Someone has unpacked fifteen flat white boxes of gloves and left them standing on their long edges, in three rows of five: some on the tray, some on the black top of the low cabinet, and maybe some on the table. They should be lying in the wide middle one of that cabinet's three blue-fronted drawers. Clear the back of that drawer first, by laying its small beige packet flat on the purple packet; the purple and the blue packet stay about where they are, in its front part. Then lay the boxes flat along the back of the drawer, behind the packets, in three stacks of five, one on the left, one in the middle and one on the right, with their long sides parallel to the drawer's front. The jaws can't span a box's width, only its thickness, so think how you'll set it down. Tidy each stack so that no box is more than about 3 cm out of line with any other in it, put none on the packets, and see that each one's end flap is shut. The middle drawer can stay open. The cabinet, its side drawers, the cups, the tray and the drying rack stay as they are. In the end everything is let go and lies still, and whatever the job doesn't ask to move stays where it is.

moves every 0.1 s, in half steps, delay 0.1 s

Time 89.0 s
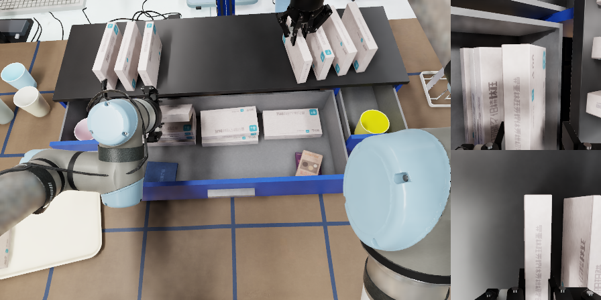C566 R544649398500600500599500516021 L449670361499582557498443582055

R500480502 L500538484
R500476502 L500526472
R500480502 L502514462
R500486502 L502506454
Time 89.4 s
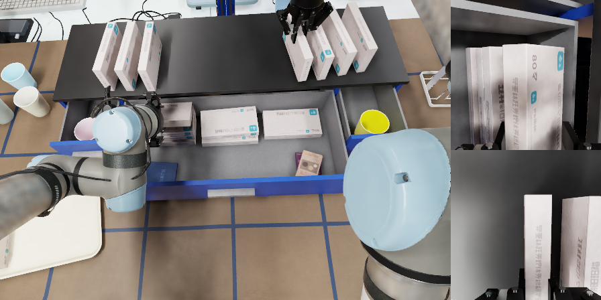C566 R544646398500600500599500516021 L449675360499582557498443582055

R500492502 L502500462
R500462500 L502470454
R500430500 L501442444
R502408460502486494490 L465420430494514500500
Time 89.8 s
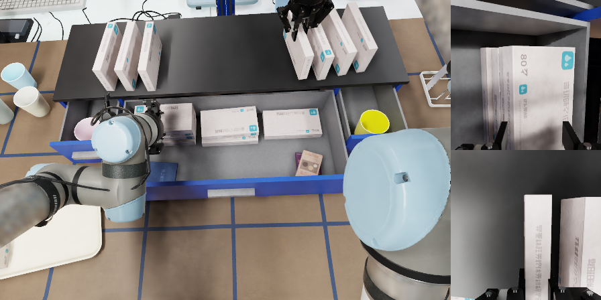C566 R544644398500600500599500516021 L450675355499582557498443582055

R501396418502470488490 L429406421488528500500
R501392378506454482490 L395400413482542502495
R501388350508444478490 L373396409478550502495
R501416378506456482490 L399420429484540502495
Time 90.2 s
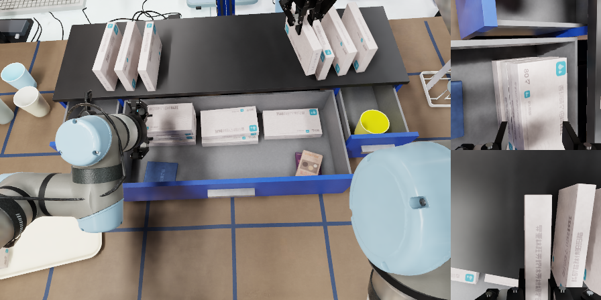C566 R545633391504600501596496526021 L443664347504584553506446584055

R501418372508454482490 L393420427482542502490
R501416368510452480490 L389418425482544502500
R501408354512446480490 L377410419480548504500
R501426384510456484490 L401426435484538504500
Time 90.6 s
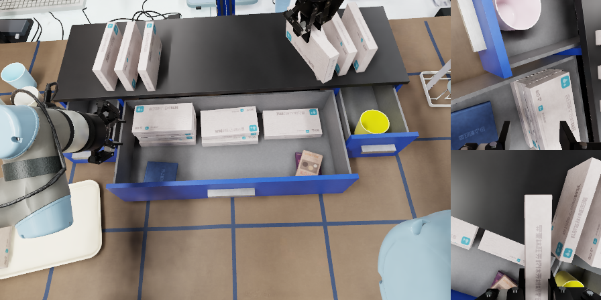C566 R545622375512599505588487545021 L429654338511589545523454586048

R501422376512452484490 L395420431484542504504
R501452410510460486490 L417446443488534504505
R499478438510466488490 L430466451490528504505
R500500464510470490490 L442486461492522504505
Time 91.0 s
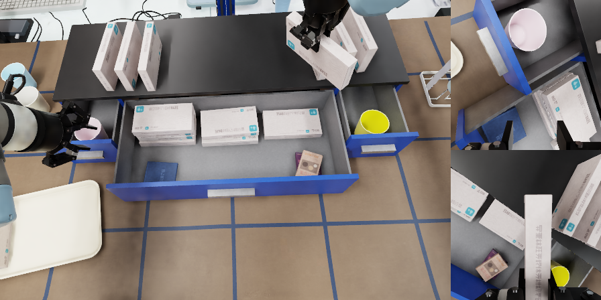C566 R545613361517598513577479560021 L416646330516592536538460583047

R500516482508474492490 L452502466494518502500
R500524492508476492490 L458508470494516502500
R500528496508478494490 L460512472494516502500
R500530498508478494490 L460514474494516502500
